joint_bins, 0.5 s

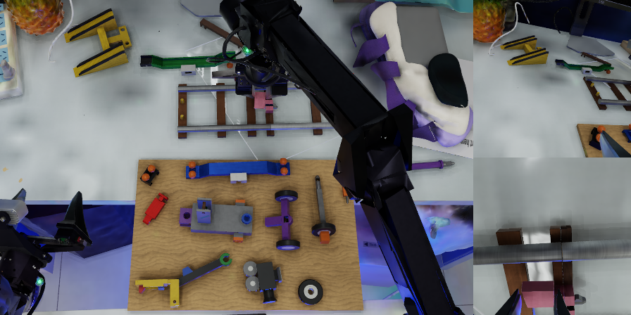R joints 28 145 138 -77 3 30, 453 -71 31, 8 -3 -100, -4 -100 2, 20. L joints -9 1 4 -13 2 -11, 234 263 128, 96 -19 -19, -15 -96 22, 88. Camera -5 -2 855, 37 -2 -93, -4 -100 1

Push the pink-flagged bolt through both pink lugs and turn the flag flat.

128 128 128 128 128 128 48 128 128 128 128 128 128 255
